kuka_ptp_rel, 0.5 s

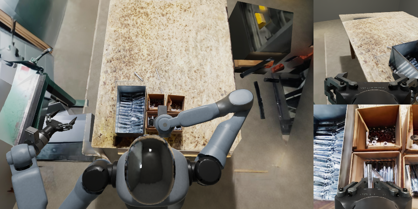R joints -153 -55 106 136 151 17 73, 290 -6 109, 27 20 -94, 0 -98 -21, 11. L joints 130 -51 -111 -122 -53 34 51, 307 448 272, 77 -32 -56, -39 -92 -1, 103. Camera 21 -11 1248, 32 -2 -95, -3 -100 1

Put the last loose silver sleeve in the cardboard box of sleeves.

R: PTP_REL {A1 -0.65, A2 -2.24, A3 -7.77, A4 -4.05, A5 -3.72, A6 0.81, A7 -6.84}
R: GRIP(0.0)
